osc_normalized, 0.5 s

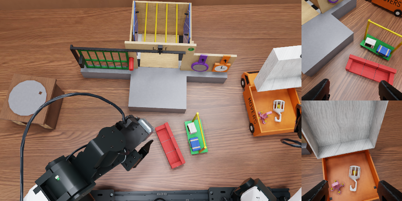R 222 -388 252, 78 -13 -61, -13 -99 4, 55. L 169 53 221, 50 -58 -64, -76 -65 0, 51. Camera 32 31 893, 33 0 -94, -2 -100 0

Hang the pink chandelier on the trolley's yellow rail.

[-0.125, 0.005, -0.111, 0.004, -0.061, -0.052, -0.20, 0.000, 0.000, 0.000, 0.000, 0.000, 0.000, -0.06]
